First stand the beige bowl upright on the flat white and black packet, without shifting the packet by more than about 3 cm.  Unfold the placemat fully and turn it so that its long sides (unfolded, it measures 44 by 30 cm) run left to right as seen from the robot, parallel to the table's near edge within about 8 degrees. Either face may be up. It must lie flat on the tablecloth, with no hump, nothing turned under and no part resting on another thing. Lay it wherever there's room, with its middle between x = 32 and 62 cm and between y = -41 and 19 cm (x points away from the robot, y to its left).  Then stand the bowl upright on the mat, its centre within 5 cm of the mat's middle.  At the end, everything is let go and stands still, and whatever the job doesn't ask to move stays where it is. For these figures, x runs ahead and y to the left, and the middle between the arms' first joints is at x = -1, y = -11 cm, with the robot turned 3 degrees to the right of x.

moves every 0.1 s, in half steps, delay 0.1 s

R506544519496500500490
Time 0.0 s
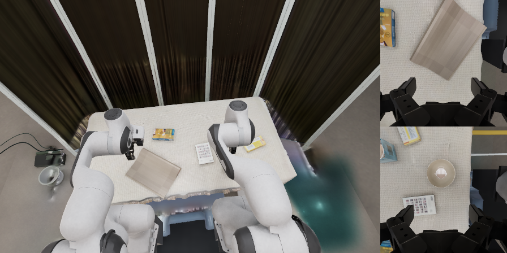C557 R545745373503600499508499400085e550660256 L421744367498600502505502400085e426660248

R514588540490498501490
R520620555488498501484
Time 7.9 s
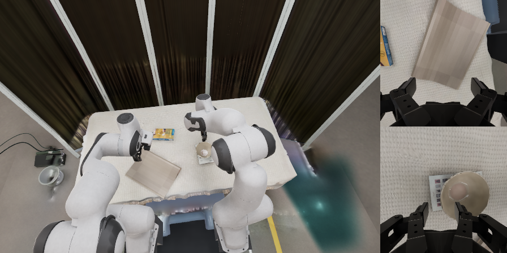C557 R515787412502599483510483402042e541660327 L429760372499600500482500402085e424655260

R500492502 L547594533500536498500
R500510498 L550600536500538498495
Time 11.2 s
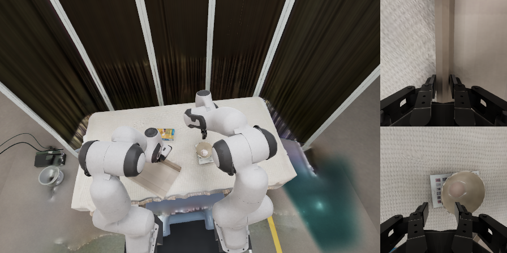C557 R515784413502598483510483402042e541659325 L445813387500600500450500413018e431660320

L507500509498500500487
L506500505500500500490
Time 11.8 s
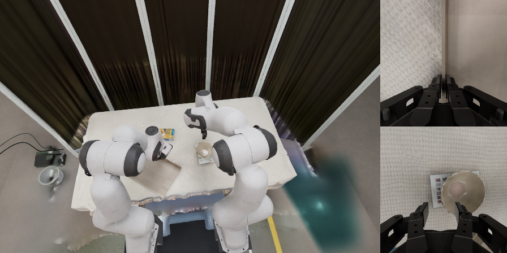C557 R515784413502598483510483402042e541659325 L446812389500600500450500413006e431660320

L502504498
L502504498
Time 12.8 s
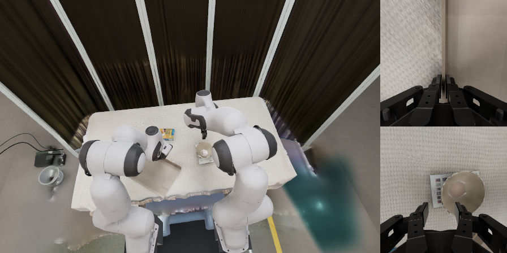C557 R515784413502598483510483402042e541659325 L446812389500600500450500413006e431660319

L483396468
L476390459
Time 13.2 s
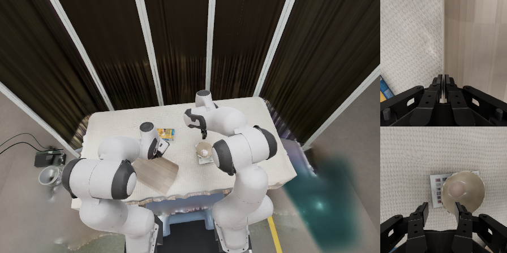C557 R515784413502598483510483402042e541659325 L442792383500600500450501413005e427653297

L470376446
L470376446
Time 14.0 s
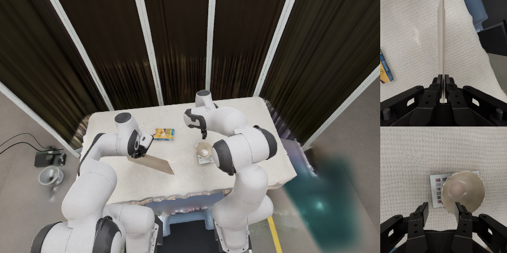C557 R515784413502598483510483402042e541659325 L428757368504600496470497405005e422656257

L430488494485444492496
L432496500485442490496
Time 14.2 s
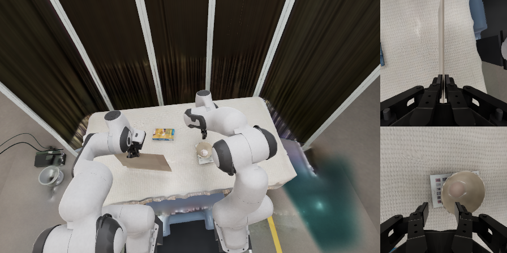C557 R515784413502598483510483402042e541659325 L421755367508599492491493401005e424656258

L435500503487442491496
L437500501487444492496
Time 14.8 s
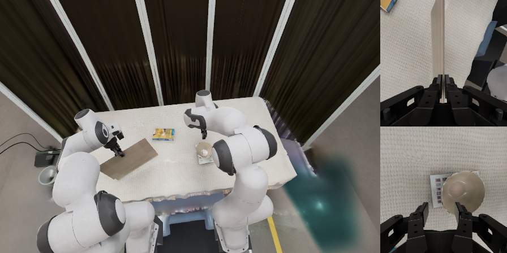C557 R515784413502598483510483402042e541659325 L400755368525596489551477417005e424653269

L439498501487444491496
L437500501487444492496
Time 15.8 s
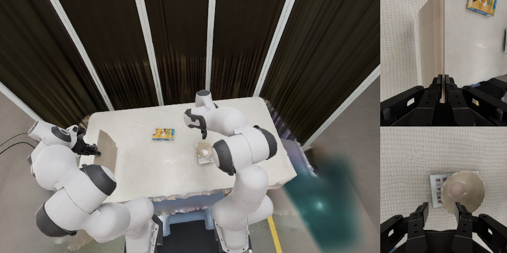C557 R515784413502598483510483402042e541659325 L368755369545589505589455508005e416652285

L508496501
L504498498
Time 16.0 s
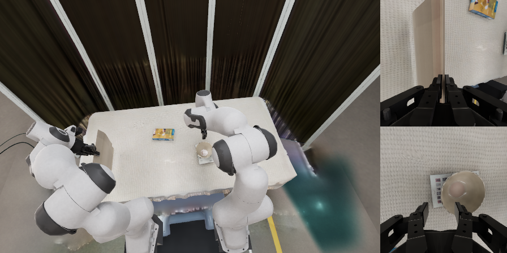C557 R515784413502598483510483402042e541659325 L367755369545589505589454509005e416652286

L500500496
hold
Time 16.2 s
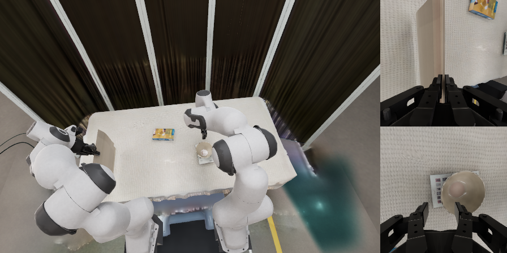C557 R515784413502598483510483402042e541659325 L368755369545589505589454509005e416652286

hold
hold
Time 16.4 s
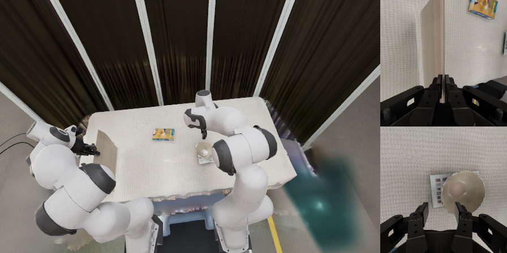C557 R515784413502598483510483402042e541659325 L368755369545589505589454509005e416652286

hold
hold
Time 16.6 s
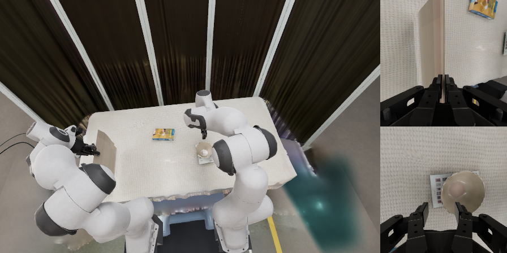C557 R515784413502598483510483402042e541659325 L368755369545589505589454509005e416652286

hold
hold
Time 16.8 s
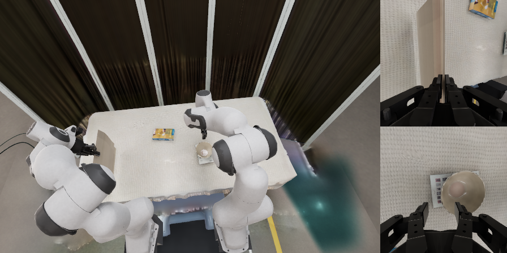C557 R515784413502598483510483402042e541659325 L368755369545589505589454509005e416652286

hold
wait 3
L522526502
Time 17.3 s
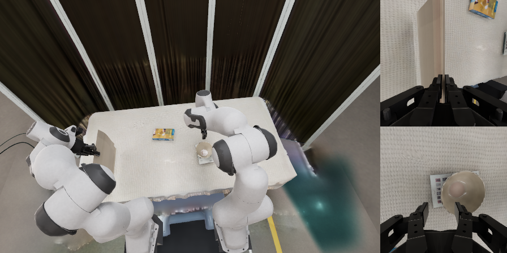C557 R515784413502598483510483402042e541659325 L368755369545589505589454509005e416652286

L544554505
L561556509499500510496
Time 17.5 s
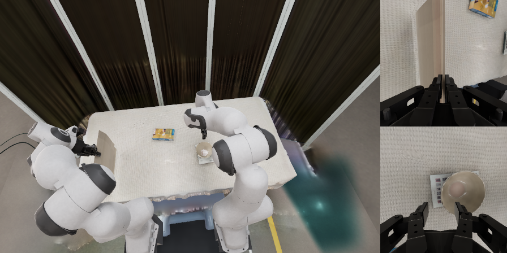C557 R515784413502598483510483402042e541659325 L370758369546589504588454509005e416652286

L563536511500500518496
L561516509499500524496
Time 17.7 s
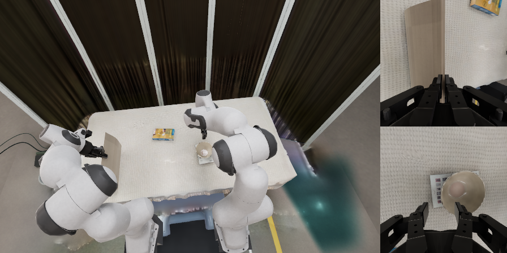C557 R515784413502598483510483402042e541659325 L377763370542591504590458509004e418652284

L562522505498498522496
L562522505497498524496
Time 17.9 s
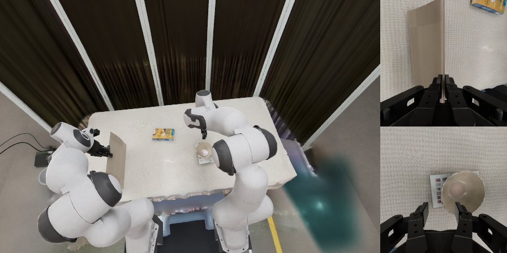C557 R515784413502598483510483402042e541659325 L383765371535594503593465509005e421652279

L567514510497500526496
L572506508499500528496
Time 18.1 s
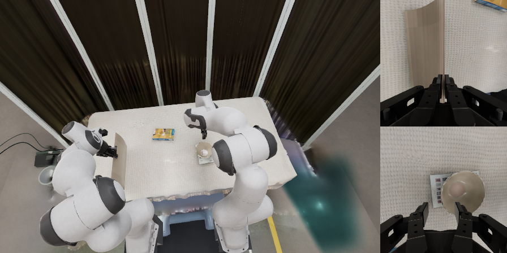C557 R515784413502598483510483402042e541659325 L390767371526596502596473510005e424652276

L570508508499500526496
L568510508499500526496
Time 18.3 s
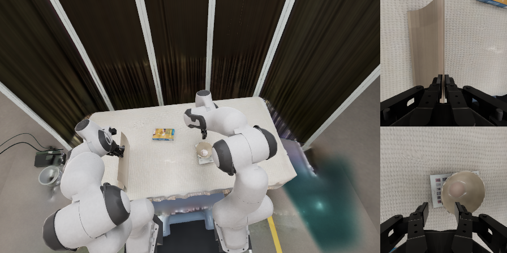C557 R515784413502598483510483402042e541659325 L397767372517599501598483510005e428652272

L568508508497500526496
L568514508495498544496
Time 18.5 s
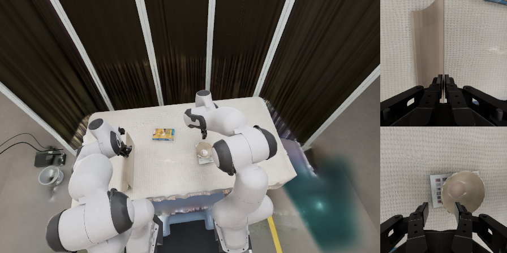C557 R515784413502598483510483402042e541659325 L404768373508600501599492510005e431653270

L564522507493498562496
L563528509494500572496
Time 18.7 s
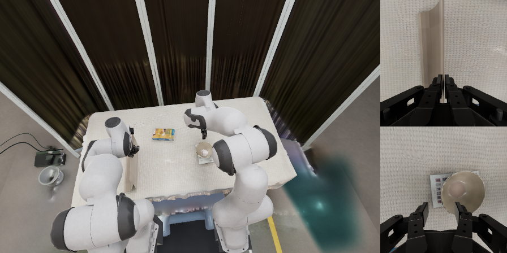C557 R515784413502598483510483402042e541659325 L411770373490600498599510510005e435653269

L561526511494500570496
L495534508498498516496
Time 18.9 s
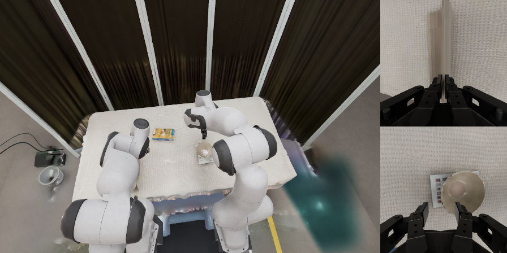C557 R515784413502598483510483402042e541659325 L418773373465594497593535509005e439654272

L439542503504498464496
L386548493507500436496
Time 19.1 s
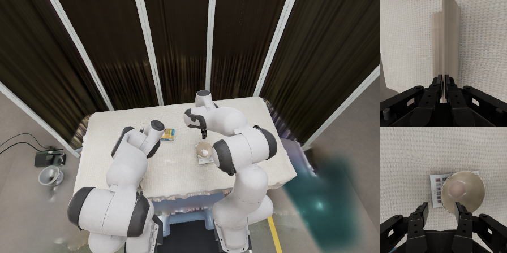C557 R515784413502598483510483402042e541659325 L418776374463593496592537510005e439653277

L405550487506502444496
L472542501504502460496
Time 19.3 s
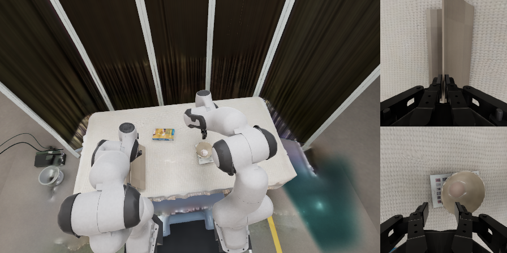C557 R515784413502598483510483402042e541659325 L405781372484599498598516511005e434652278

L493534509503502474496
L509532505502502480496
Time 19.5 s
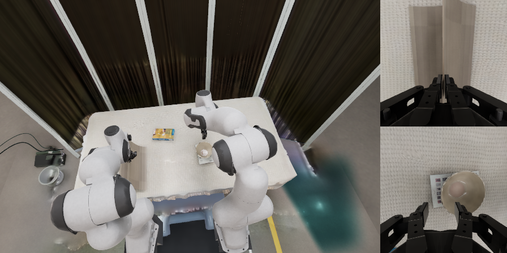C557 R515784413502598483510483402042e541659325 L402785372497600499599503511005e429652282

L508532503502500480496
L529540507505500476496
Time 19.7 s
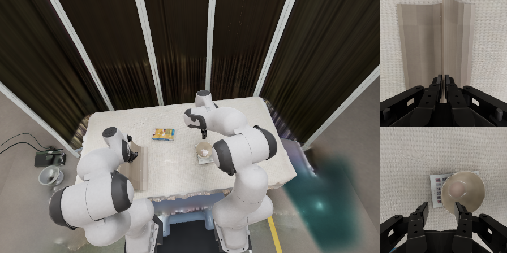C557 R515784413502598483510483402042e541659325 L403788372504600500599497511005e427652285

L567546511505502472496
L597548515504502468496
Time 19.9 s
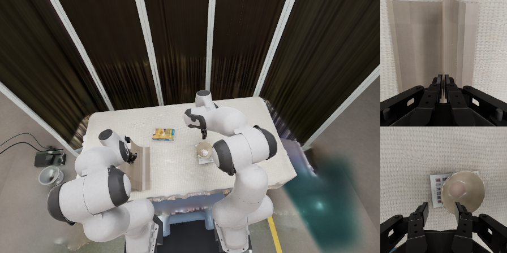C557 R515784413502598483510483402042e541659325 L406792372512599501599488511005e424652289

L585546511503500470496
L563540513503500490496
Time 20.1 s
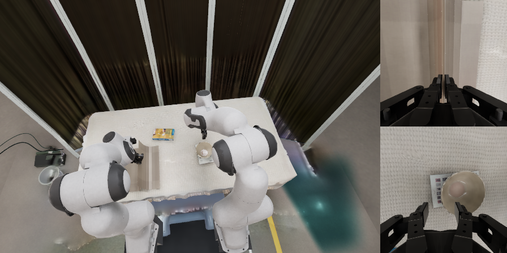C557 R515784413502598483510483402042e541659325 L417797373523597501597477510005e423652295

L553536512501500508496
L551534508500500518496
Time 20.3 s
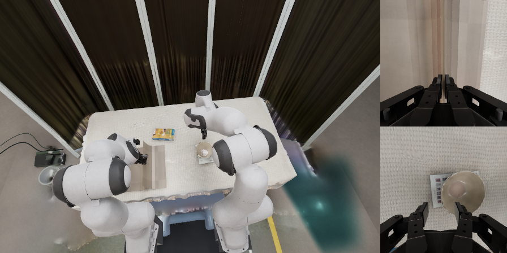C557 R515784413502598483510483402042e541659325 L423801375525597502596475510005e423653300

L550534506498500518496
L542532505498498520496
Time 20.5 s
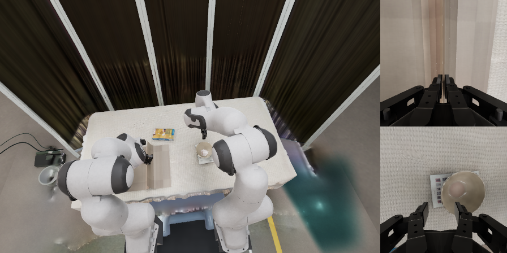C557 R515784413502598483510483402042e541659325 L428804375519598502598481510005e425654303

L542524507498498522496
L542518507498500522496
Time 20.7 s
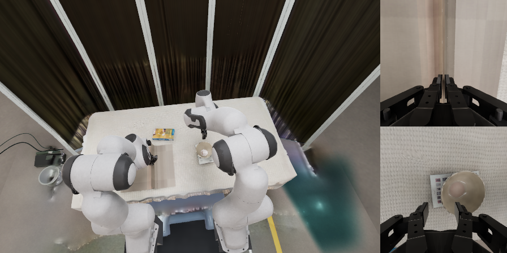C557 R515784413502598483510483402042e541659325 L433807375512599501599488510005e426655306

L540520506497500524496
L522514504498500514496
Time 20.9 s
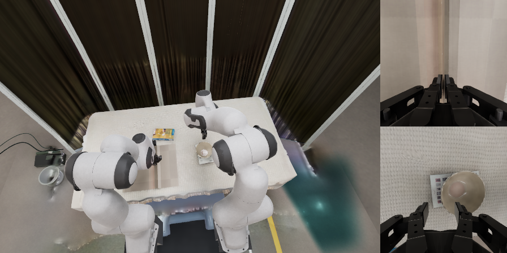C557 R515784413502598483510483402042e541659325 L437809376504600500599496510005e427655308

L506508505
L494500501
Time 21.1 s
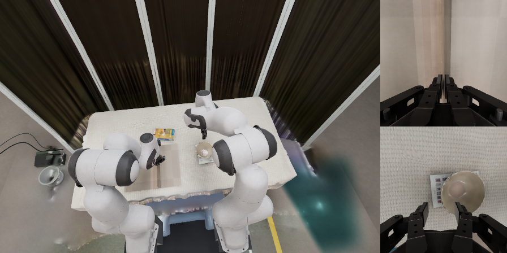C557 R515784413502598483510483402042e541659325 L439810376500600500599500510005e427656311

hold
hold
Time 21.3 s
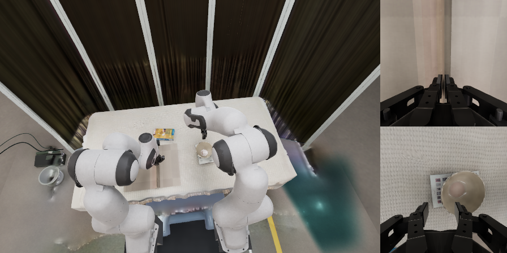C557 R515784413502598483510483402042e541659325 L439810376500600500599500510005e427656311

hold
hold
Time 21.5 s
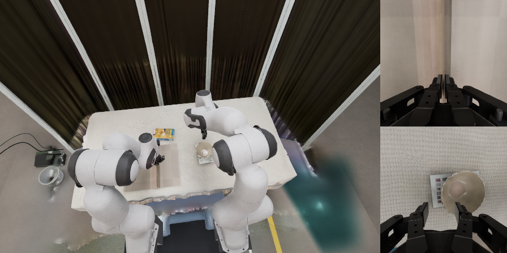C557 R515784413502598483510483402042e541659325 L439810376500600500599500510005e427656311

hold
hold
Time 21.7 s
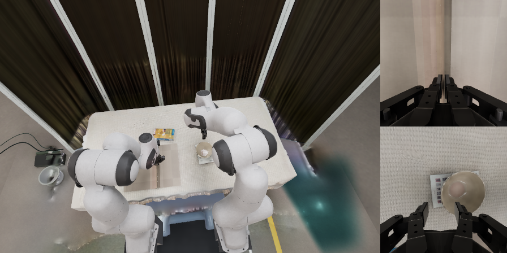C557 R515784413502598483510483402042e541659325 L439810376500600500599500510005e427656311

hold
hold
L500504500500500500514
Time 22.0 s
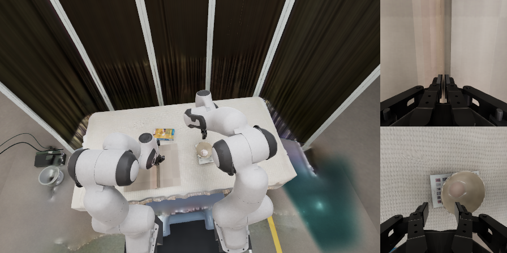C557 R515784413502598483510483402042e541659325 L439810376500600500599500510005e427656311

L500506500500500500514
L500512500500500500530
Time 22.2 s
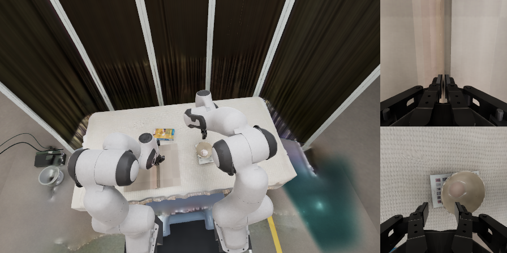C557 R515784413502598483510483402042e541659325 L439810376500600500599500510010e427656311

L498516502500500500522
L498516502500500500533
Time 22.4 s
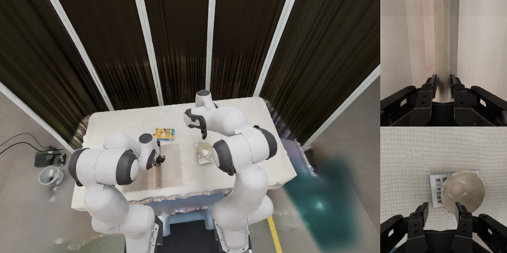C557 R515784413502598483510483402042e541659325 L439811376500600500599500510026e427656312

L498514502500500500524
L500510502500500500534
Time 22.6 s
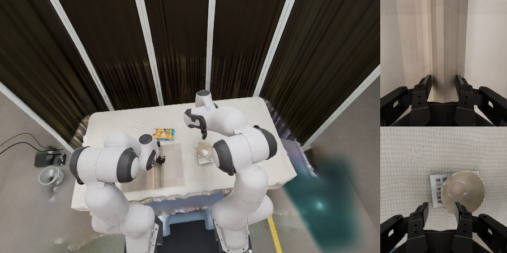C557 R515784413502598483510483402042e541659325 L439813376501600500600499510043e427657314

L500510504500498502526
L490464501500498502517
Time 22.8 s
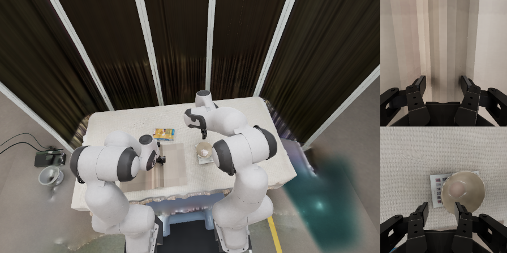C557 R515784413502598483510483402042e541659325 L439813376501600500599499510059e427657314

L482418500500500500509
L467386492
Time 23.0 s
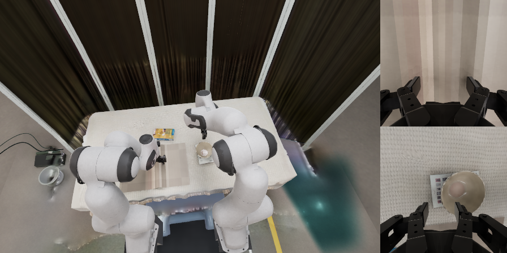C557 R515784413502598483510483402042e541659325 L438810377500600500599500511072e427656310

L459392487
L439426485
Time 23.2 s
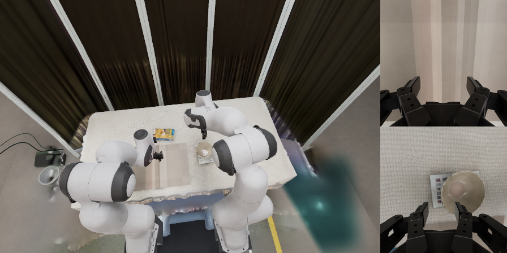C557 R515784413502598483510483402042e541659325 L435797376501600500599499510072e427652295

L419442485
L392458476
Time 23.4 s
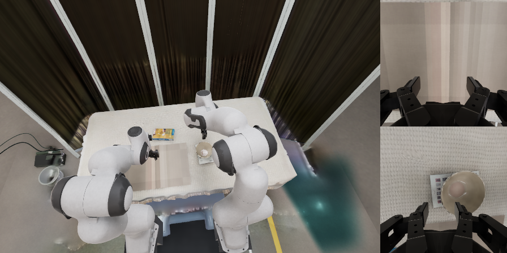C557 R515784413502598483510483402042e541659325 L428790375501600500599499510072e426652285

L380462475
L374464474
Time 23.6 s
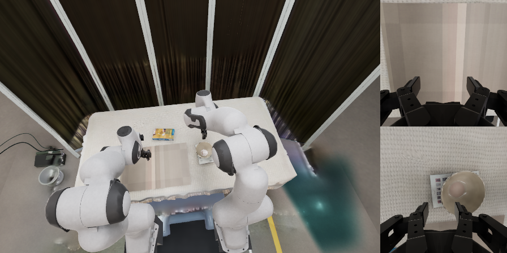C557 R515784413502598483510483402042e541659325 L417785372501600500599499511072e426652279

L376464474
L376464474
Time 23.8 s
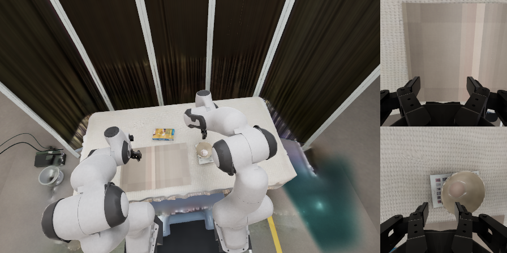C557 R515784413502598483510483402042e541659325 L404782370501600500599499511072e425652275

L376464474
L376464476
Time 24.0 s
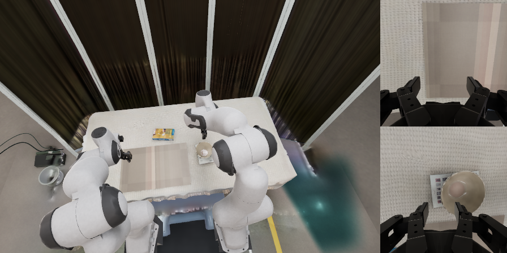C557 R515784413502598483510483402042e541659325 L391778367501600500599499511072e425652273

L376464476
L376464476
